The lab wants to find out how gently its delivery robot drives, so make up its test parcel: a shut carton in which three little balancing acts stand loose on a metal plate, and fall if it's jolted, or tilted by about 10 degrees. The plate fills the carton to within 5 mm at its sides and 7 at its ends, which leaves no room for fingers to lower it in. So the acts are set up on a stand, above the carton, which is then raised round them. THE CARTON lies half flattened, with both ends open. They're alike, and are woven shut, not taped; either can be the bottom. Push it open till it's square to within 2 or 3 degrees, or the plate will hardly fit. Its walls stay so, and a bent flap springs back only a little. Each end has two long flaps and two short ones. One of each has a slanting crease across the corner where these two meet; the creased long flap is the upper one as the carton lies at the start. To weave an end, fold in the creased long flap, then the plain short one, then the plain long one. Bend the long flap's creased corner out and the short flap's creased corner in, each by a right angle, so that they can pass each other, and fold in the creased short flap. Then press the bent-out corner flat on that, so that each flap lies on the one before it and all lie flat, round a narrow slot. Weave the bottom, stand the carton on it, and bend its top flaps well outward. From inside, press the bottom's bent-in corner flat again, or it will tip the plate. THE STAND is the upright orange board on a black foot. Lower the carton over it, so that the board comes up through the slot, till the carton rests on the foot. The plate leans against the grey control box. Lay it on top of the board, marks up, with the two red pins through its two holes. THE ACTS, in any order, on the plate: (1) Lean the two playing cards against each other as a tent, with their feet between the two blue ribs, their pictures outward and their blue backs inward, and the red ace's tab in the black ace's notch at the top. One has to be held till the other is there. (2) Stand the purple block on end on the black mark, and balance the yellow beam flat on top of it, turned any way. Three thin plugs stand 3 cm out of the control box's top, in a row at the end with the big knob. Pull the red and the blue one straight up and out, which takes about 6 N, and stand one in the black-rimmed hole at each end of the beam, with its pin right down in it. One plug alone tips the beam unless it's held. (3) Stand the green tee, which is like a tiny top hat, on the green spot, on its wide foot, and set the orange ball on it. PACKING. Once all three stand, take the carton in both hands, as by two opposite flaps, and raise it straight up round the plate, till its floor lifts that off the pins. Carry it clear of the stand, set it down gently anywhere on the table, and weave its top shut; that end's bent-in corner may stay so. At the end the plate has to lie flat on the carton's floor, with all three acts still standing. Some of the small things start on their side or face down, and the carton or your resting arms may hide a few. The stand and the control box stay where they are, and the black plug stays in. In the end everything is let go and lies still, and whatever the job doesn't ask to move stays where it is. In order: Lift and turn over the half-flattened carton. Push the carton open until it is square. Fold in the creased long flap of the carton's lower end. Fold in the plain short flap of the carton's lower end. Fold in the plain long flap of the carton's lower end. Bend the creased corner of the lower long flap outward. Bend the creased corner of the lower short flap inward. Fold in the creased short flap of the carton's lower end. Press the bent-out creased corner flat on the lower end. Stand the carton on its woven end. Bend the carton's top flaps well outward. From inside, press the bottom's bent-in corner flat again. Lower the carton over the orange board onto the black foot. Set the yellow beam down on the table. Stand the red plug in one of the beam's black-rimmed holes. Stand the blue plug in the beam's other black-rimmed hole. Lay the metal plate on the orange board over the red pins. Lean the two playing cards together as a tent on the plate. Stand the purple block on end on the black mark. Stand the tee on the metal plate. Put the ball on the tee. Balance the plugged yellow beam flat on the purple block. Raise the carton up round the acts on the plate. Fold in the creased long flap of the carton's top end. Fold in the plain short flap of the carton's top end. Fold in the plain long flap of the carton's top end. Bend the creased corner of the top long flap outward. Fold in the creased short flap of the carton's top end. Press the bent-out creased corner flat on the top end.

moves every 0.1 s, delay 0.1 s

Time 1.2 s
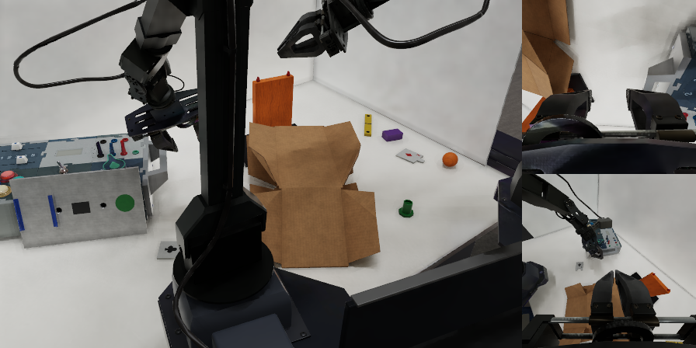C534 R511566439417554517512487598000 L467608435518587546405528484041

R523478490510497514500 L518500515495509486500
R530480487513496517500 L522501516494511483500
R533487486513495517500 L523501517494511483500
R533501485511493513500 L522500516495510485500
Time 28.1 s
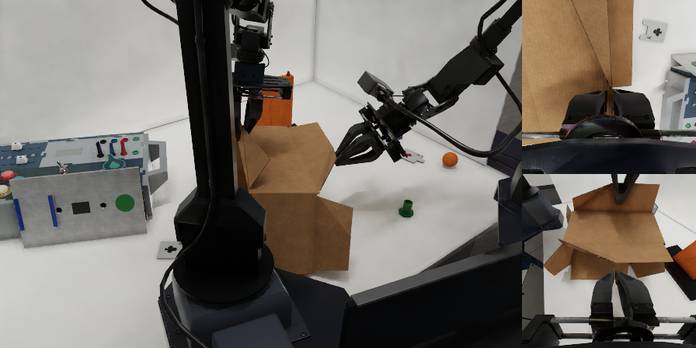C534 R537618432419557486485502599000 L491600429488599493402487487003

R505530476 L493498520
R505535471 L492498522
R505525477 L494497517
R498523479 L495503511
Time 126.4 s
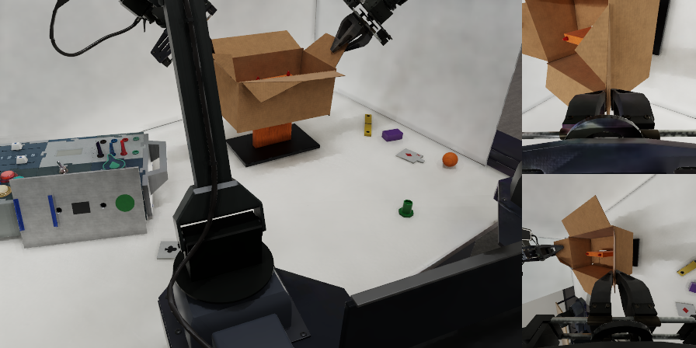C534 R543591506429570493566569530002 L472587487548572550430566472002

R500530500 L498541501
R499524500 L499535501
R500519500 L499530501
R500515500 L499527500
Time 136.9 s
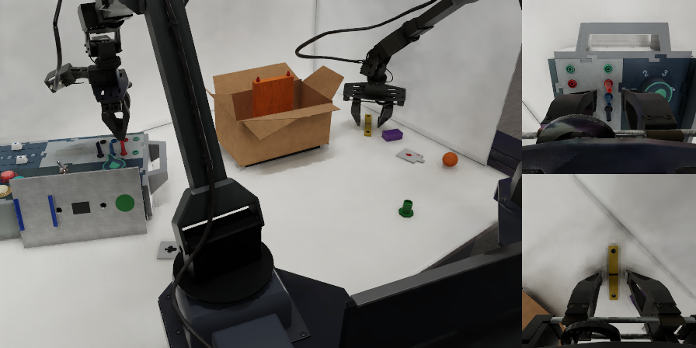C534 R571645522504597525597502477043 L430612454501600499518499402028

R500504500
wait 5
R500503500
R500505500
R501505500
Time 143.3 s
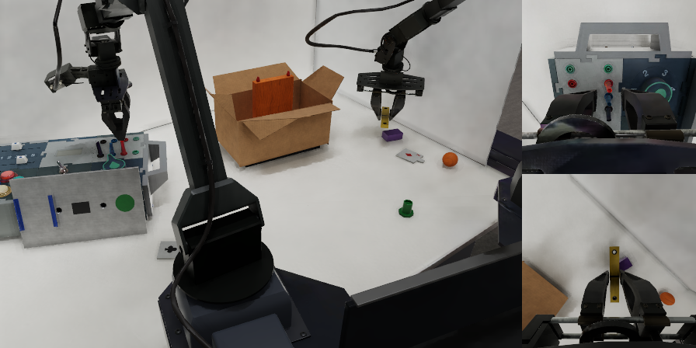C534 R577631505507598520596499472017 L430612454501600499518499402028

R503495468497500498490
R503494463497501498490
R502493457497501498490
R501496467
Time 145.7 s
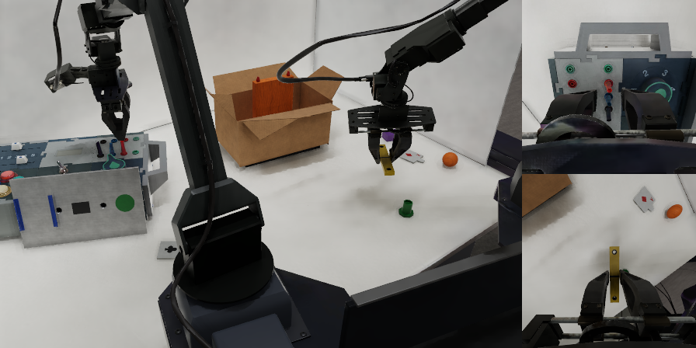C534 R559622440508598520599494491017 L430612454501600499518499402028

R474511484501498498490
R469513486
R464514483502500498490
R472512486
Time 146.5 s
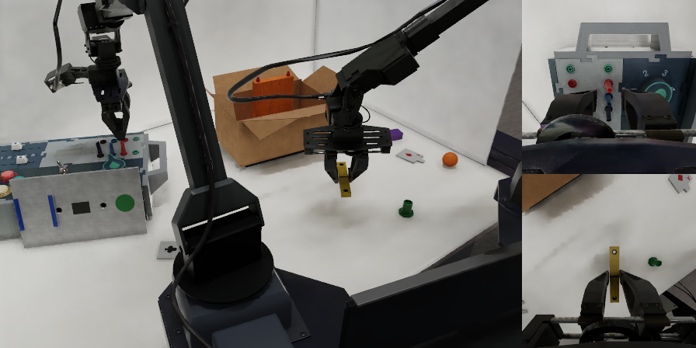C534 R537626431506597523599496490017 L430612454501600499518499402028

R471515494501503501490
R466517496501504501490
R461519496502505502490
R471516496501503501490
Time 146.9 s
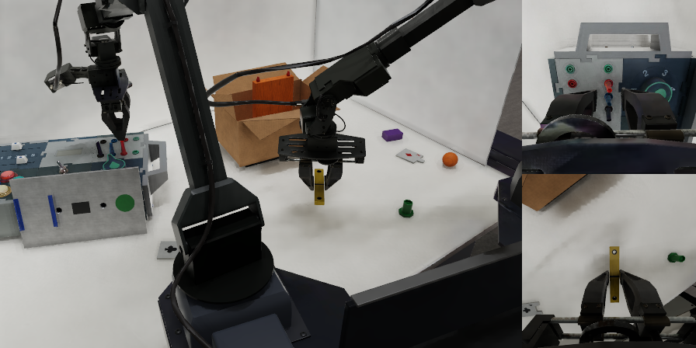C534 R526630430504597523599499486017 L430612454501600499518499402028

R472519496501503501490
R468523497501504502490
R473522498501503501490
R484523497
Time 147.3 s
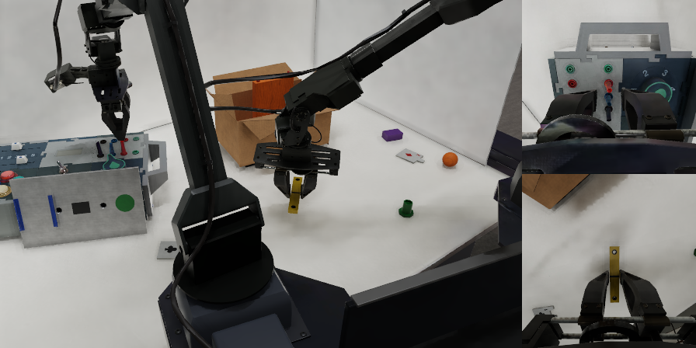C534 R516635429502597524598502481017 L430612454501600499518499402028

R492524497
R497527497
R497526497
R498519497
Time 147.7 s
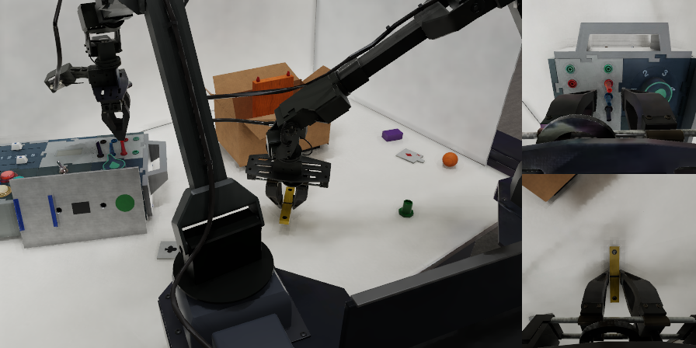C534 R513641430502597524598502480017 L430612454501600499518499402028

R499512497
R499508497501500499517
R499507497501500499517
R499506497501500499512
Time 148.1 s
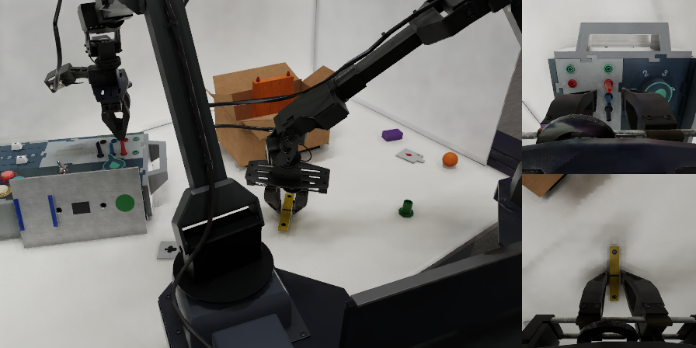C534 R513644430502597524598503480026 L430612454501600499518499402028

R499506497
R500505498
R500503499
hold
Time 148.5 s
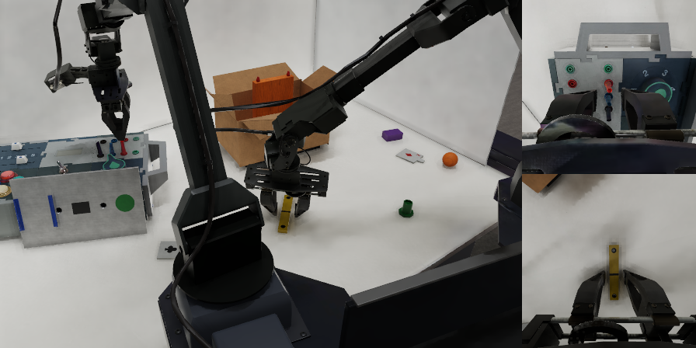C534 R512645429503597525598502481033 L430612454501600499518499402028

R500492497
R499484495
R498469494
R495454494
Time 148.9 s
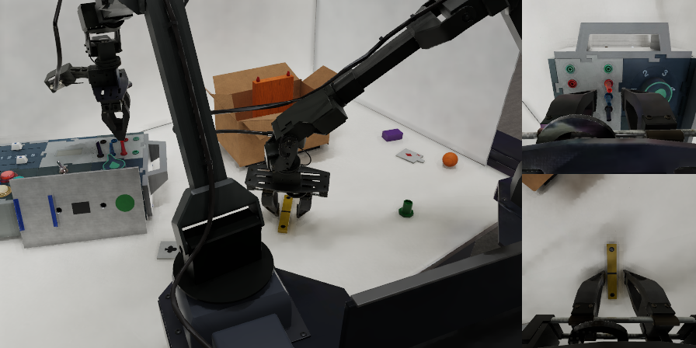C534 R513644428505597525598500480033 L430612454501600499518499402028

R495463497
R496478499
R498490500
R498492500
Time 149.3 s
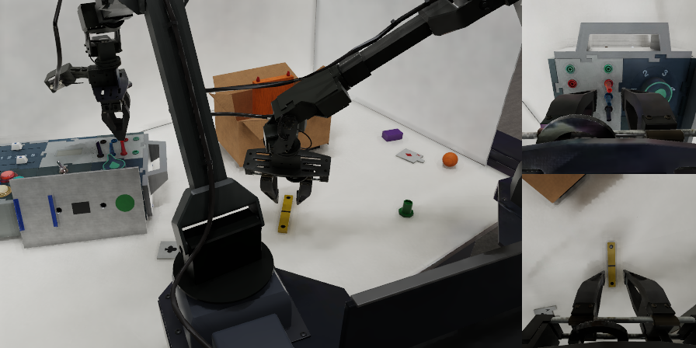C534 R513635427505597526598501480033 L430612454501600499518499402028

R497492500
R497492500
R498494500
R499497500
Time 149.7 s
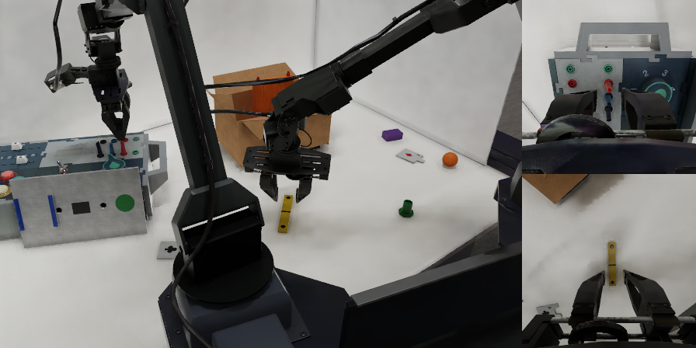C534 R512634427504597525598502480033 L430612454501600499518499402028

R499498501
hold
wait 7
L499506499
L499511498
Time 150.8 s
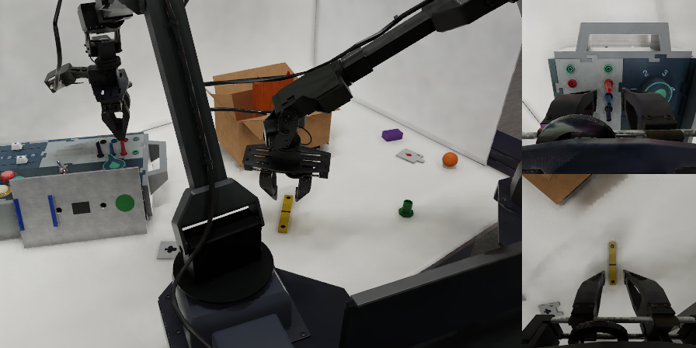C534 R512633427503597525598502480033 L430612454501600500518499402028

L499511497
L501514496
L501516495
L501518495
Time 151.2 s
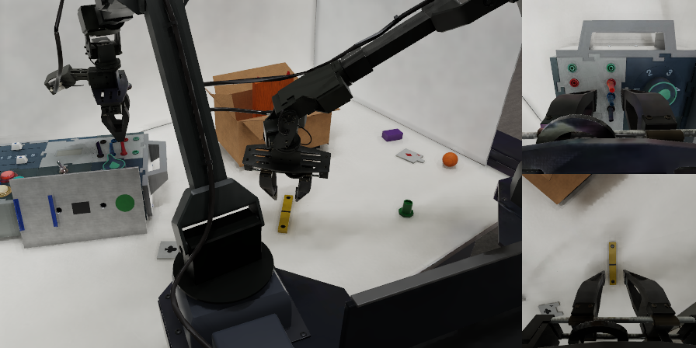C534 R512633427503597525598502480033 L429613454500600501518501402028

L501516495498499498500
L501516495497499498500
L502517496497500498500
L502518496
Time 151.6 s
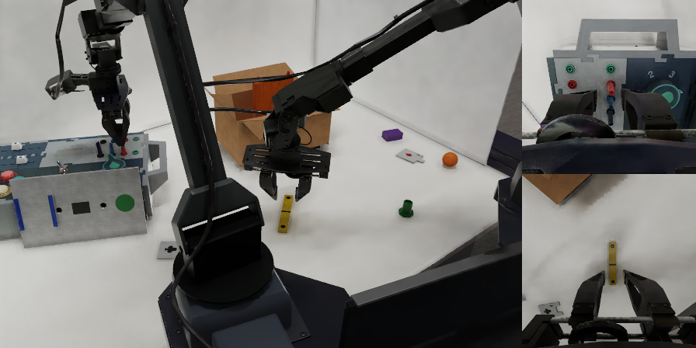C534 R512633427503597525598502480033 L429616454501600501518501402028

L501517496
L502514495
L502512495
L502509495
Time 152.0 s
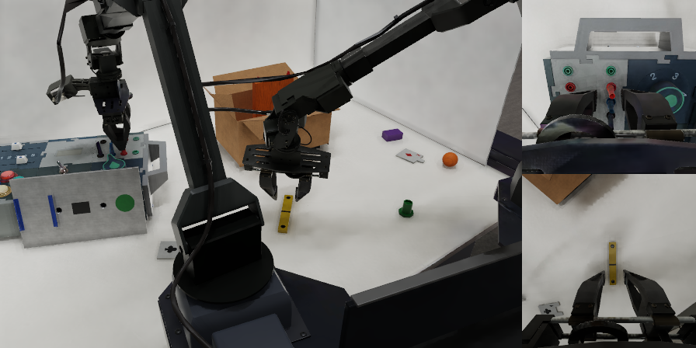C534 R512633427503597525598502480033 L429618454501600501518501402028

L502510495
L502509496
L502509495
L501507496
L500504498
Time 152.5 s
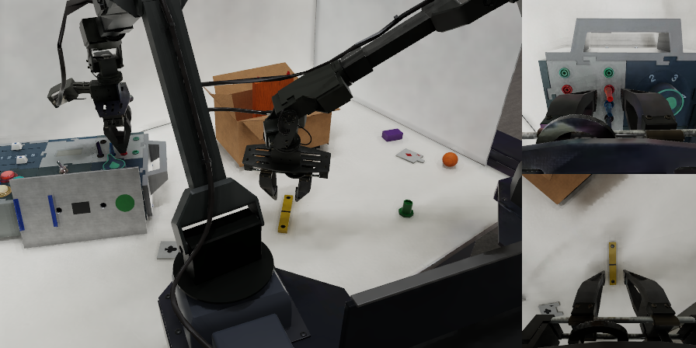C534 R512633427503597525598502480033 L430620454501600500518499402028

L501503499
hold
hold
hold
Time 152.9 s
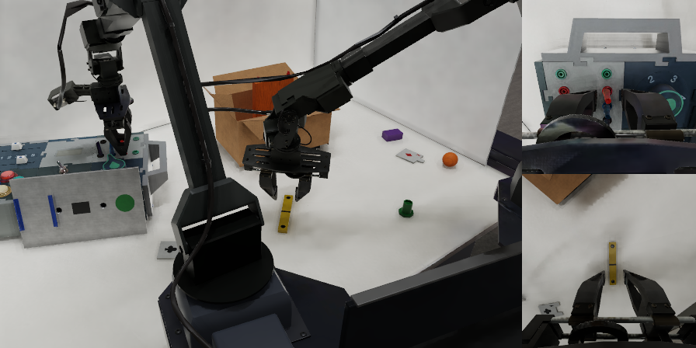C534 R512633427503597525598502480033 L430620453502600499518499402028

hold
L500500500501500500472
L500500500501500500472
L499499500500499500485
L500499499499500500495
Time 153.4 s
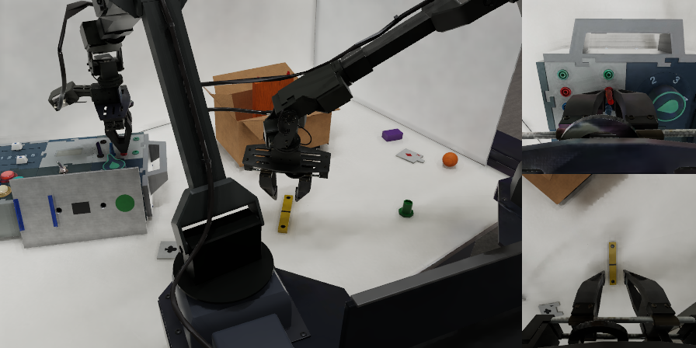C534 R512633427503597525598502480033 L430621454502600500518500402006

L500499499500499500495
L499499499500499500495
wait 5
R494498496498493505534 L500496501
R488495493497486509534 L500493502
R487494491497482511521 L500490502
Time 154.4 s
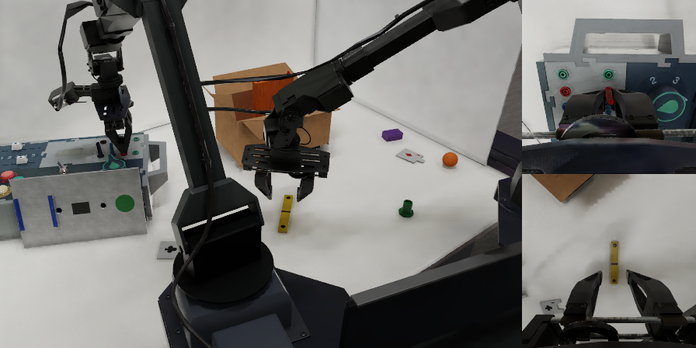C534 R510632426496597524599507488062 L430620453502600499519498402006

R487494490497482512505 L499487504
R489495490497482512500 L499484505
R490496490497481512500 L498481505
R493498492499481511500 L498480505
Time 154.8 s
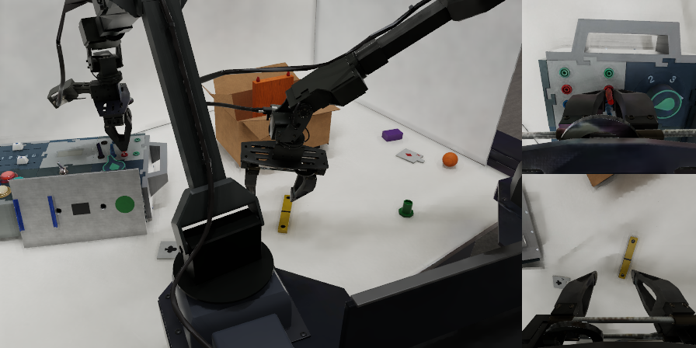C534 R505630423479596518598519509066 L430618453503600498519497402006

R494498493499482512500 L498480506
R496498495500483511500 L499469506503501502495
R497499496501485510500 L501458506503501502495
R499500497501489508500 L502458507503502503495
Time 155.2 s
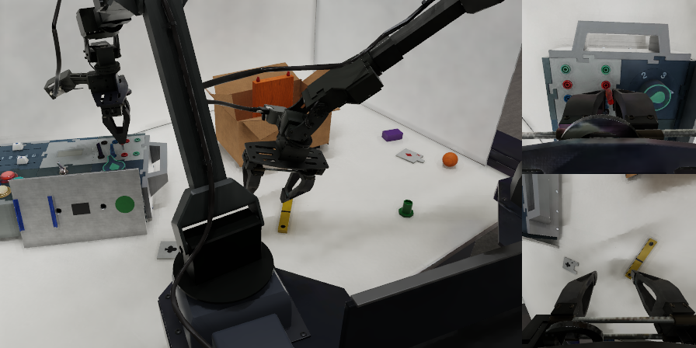C534 R502629420461591511588534534066 L430611452504600496519496402006

R501502497502489507500 L516471502503503502495
R502501498502489508500 L528481497504505502495
R503502498503489508500 L539488492503507502495
R503502500501493505500 L531492496503506501495
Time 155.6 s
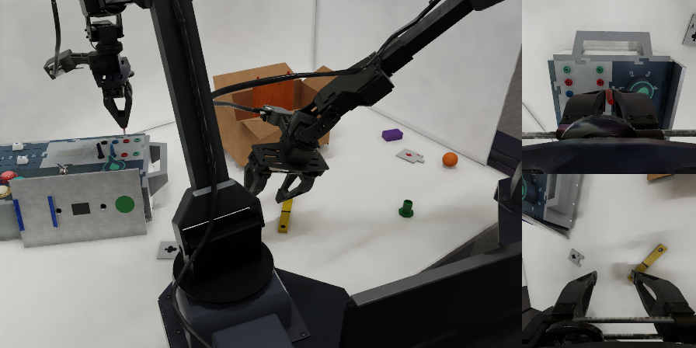C534 R502629420452587508579540546066 L435604449503600497517497401006

R504503499502493505500 L531497495502505501495
R505504500503492506500 L534500492502505501495
R505504499504490507500 L540500490502506501495
R505504499503492505500 L531500495502506501495
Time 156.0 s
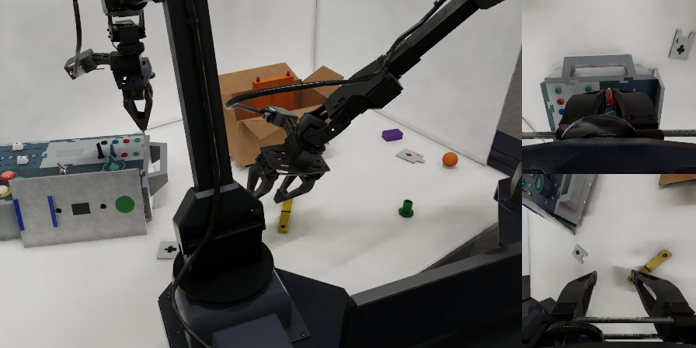C534 R502629419445583505571544556066 L446603445502600498512498401006

R506503501504493505500 L531503494501506500495
R508504501505492506500 L534505491501506500495
R509505501506490507500 L540506488501506500495
R507504501505494505500 L532504494502506501495
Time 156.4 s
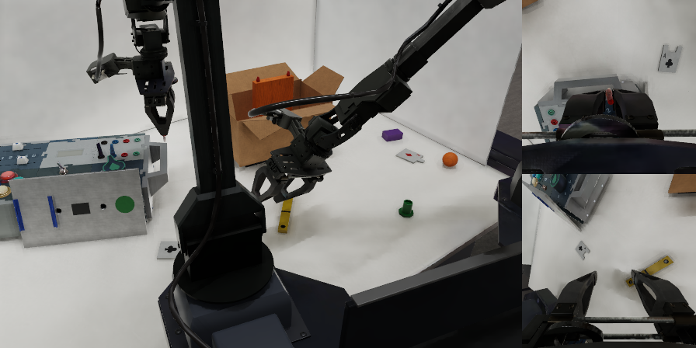C534 R504630419438578503560545566066 L456603440502600498507497400006

R509505502505495505500 L531505494502506501495
R511506501506495506500 L534508491501505500495
R513508502506494507500 L539510488501506500495
R510506502504496505500 L530508493501506500495
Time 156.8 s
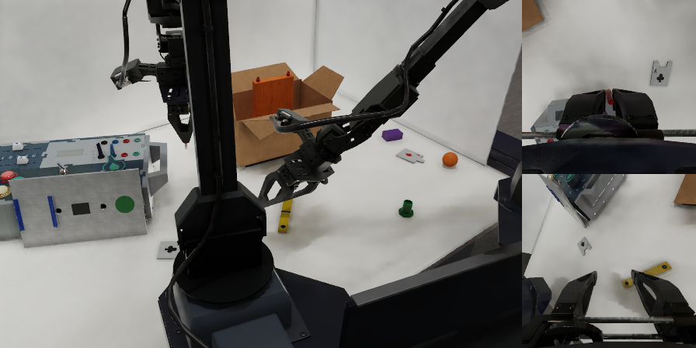C534 R506631419431572503548544576066 L469605435501600498502498400006

R512507503506495504500 L530509492501506500495
R515509503508493504500 L534512490501505500495
R517510504509493505500 L541514488501507500495
R514509504506495503500 L531511492501506500495
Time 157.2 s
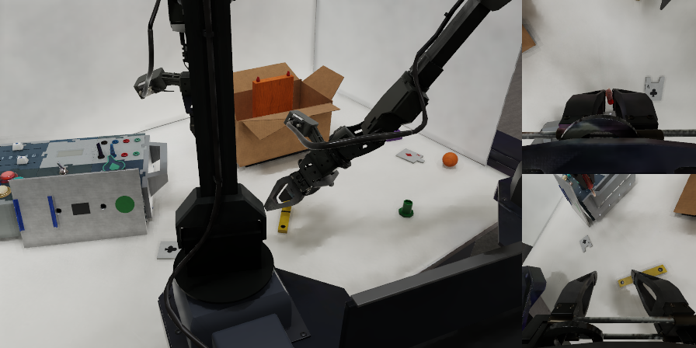C534 R509631420426567503538539584066 L479608431501600498497498400006

R517511504507496502500 L529512492501506500495
R521514505509495502500 L531514489501505500495
R524516505510494503500 L539517487501507500495
R520516505507497501500 L530513491500506500495
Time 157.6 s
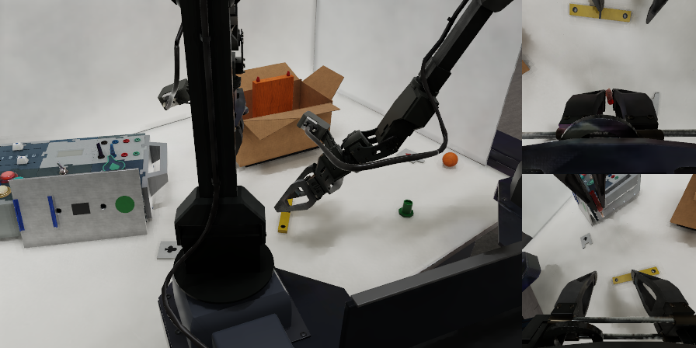C534 R513632421422563504531532590066 L487611428501600499493499400006

R522517506508497500500 L529515491500506500495
R527519506510496499500 L531518489500505500495
R531520509511496500500 L538521487500506500495
R525517507507498499500 L529516490500506500495
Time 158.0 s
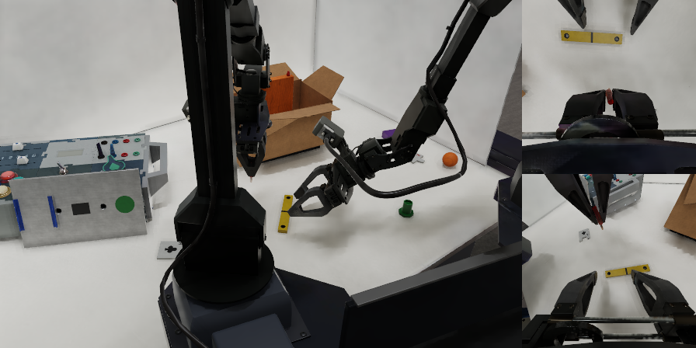C534 R518635423419559507523521595066 L497616424501600499488500401006

R527518507508498498500 L524519490499505500495
R529518507510498498500 L521522490499504500495
R531519508510498498500 L523523490499504500495
R528517507507499497500 L521521491499505500495
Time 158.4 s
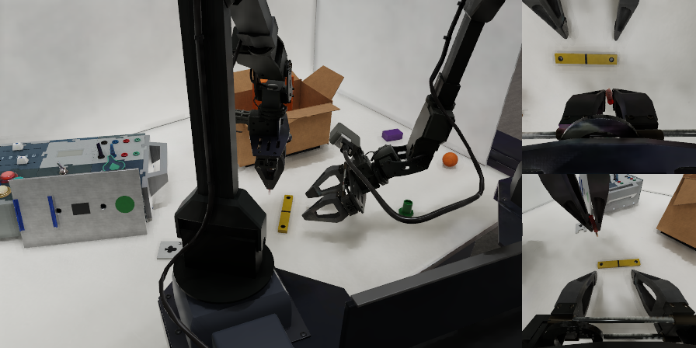C534 R525637426418556510519510598066 L505620421501600500485500401006

R523515505505500497500 L515516493499504500495
R517513502502501497500 L509516495
R513511500500501497500 L506516497
R511510499499501497500 L505517497
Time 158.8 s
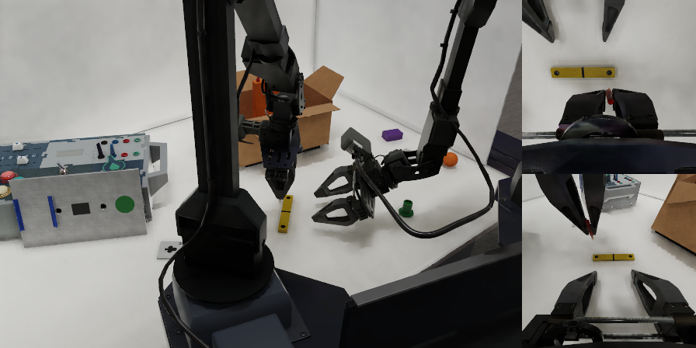C534 R529639427417555513518503598066 L509625419501600500482500402006

R511510499499501496500 L505516496
R511510499499501496500 L504515497
R511509499499501497500 L504514497
R508507499 L504514496
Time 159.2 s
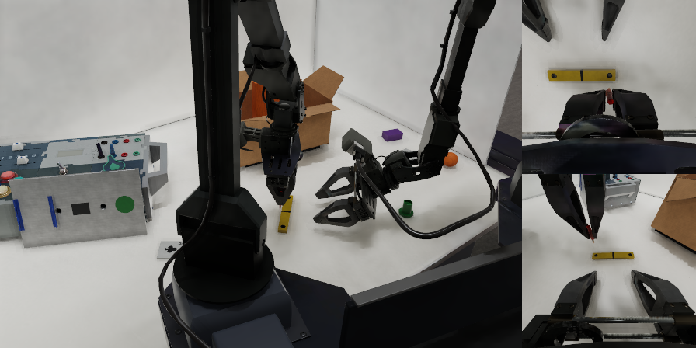C534 R530640427418556513518503598066 L509628419501600500482500402006

R505504500 L504511497
R502502500 L504508497
L504507497
L504507496
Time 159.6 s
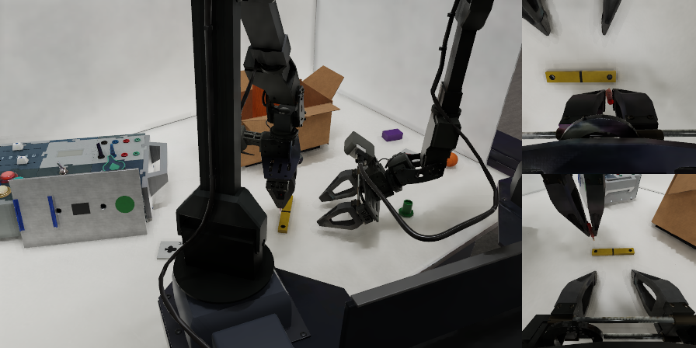C534 R531641427419557513518504598066 L509629420501600500482500402006

L504507496
L504506496
L503504498
L502503498
L501502500
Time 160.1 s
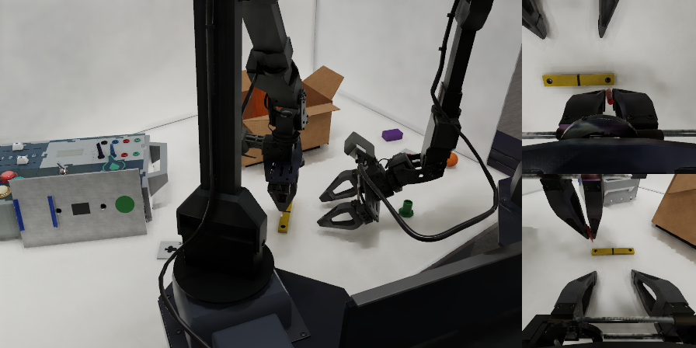C534 R531642427419557513518504598066 L510631419501600499481499402006

hold
hold
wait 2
L501503500
L501506501
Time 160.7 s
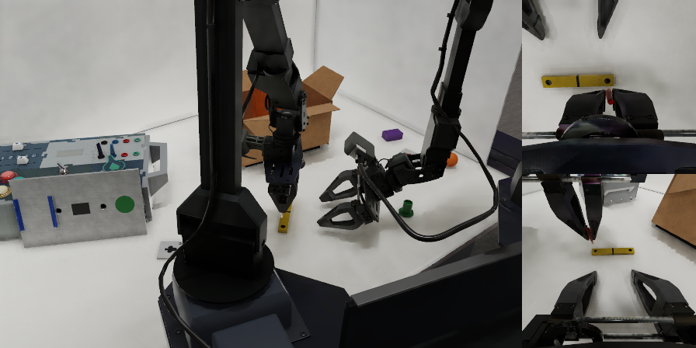C534 R531642427419557513518504598066 L510631419501600499481499402006

L501508501
L501508500
L501505500
L501506500
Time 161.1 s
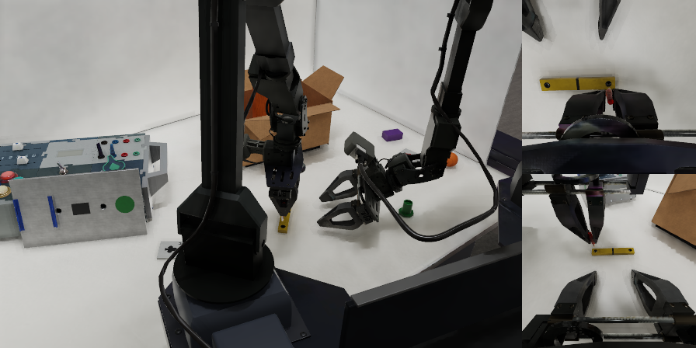C534 R531642427419557513518504598066 L511633419501600499481499402006

L500507501
L500505500
L500503500
hold
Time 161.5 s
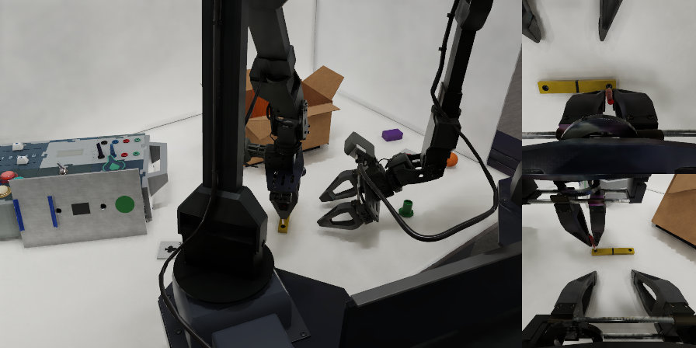C534 R531642427419557513519504598066 L511635419501600499481499402006

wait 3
L499500500
L498501501
L498503501
L499506501
L499506500
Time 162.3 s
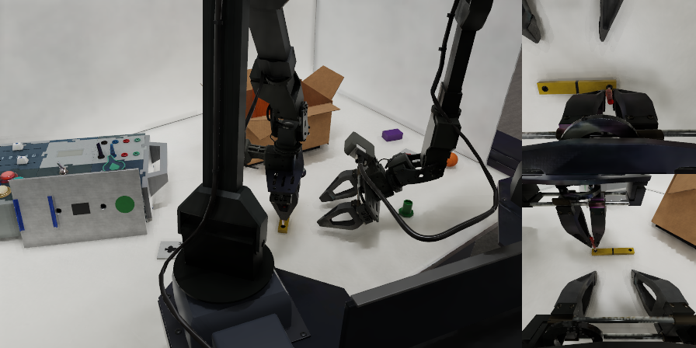C534 R531642427419557513519504598066 L511636419501600499481499402006

L498507500
L498504500
L498503499
hold
